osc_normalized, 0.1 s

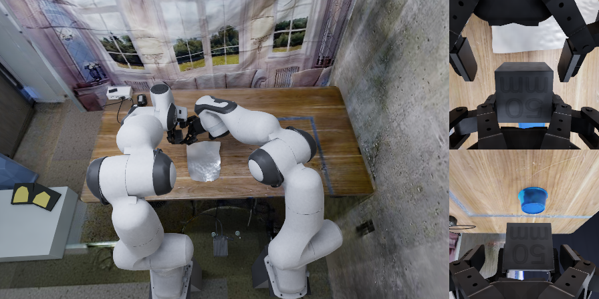R 564 205 187, 2 82 -57, -100 2 0, 85. L 557 243 183, 0 1 -100, -100 1 0, 49. Camera -165 26 1256, 51 -2 -86, -5 -100 0

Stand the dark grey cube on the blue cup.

[-0.004, -0.045, 0.029, 0.024, 0.044, -0.015, -1.00, -0.008, 0.058, -0.023, 0.000, 0.000, 0.000, 0.79]
